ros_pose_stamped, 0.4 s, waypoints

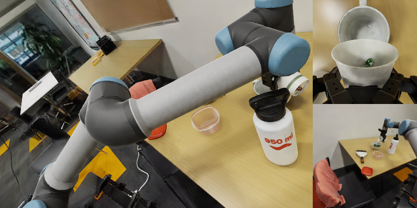R 731 -512 142, 1 1 -100, 82 -58 0, 76. Camera 199 -628 655, 45 69 -56, 47 -72 -51
pose: {position: {x: 0.7311, y: -0.5124, z: 0.1423}, orientation: {x: -0.888, y: -0.461, z: -0.007, w: 0.003}}
gripper: {position: 0.0758}

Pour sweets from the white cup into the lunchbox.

pose: {position: {x: 0.7342, y: -0.5075, z: 0.1270}, orientation: {x: -0.887, y: -0.461, z: 0.017, w: -0.006}}
gripper: {position: 0.0756}
